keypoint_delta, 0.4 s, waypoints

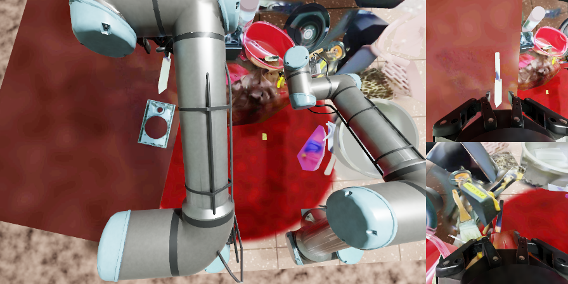R 395 831 316, 40 91 4, 8 1 -100, 59. L -153 505 298, -1 100 -1, 99 1 -16, 50. Camera 896, 1 100 6, 100 -1 0

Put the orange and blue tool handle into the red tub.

R513531503500501504500500495 L500500500
